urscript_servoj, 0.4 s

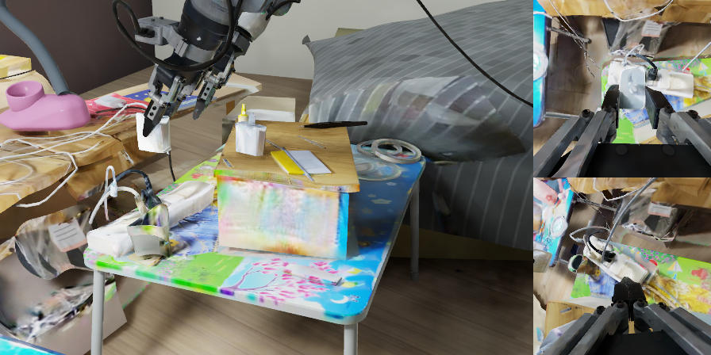R joints 32 68 -101 53 136 -36 -15, 700 -60 147, 28 55 -79, 31 -83 -47, 1. L joints -36 -59 88 -80 -137 26 -41, 683 129 185, 51 -5 -86, -12 -99 -2, 27. Camera 296 880 457, 27 -88 -38, -96 -29 1
servoj([0.5618, 1.1907, -1.7628, 0.9236, 2.3794, -0.6225, -0.2583]) # right
rq_move(251) # right
servoj([-0.6288, -1.0323, 1.5304, -1.3901, -2.3972, 0.4584, -0.7097]) # left
rq_move(188) # left

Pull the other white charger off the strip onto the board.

servoj([0.7230, 0.9816, -1.8820, 1.1296, 2.0450, -0.5786, -0.4702]) # right
rq_move(228) # right
servoj([-0.6470, -0.9905, 1.5345, -1.7834, -2.4479, 0.2198, -0.9572]) # left
rq_move(255) # left
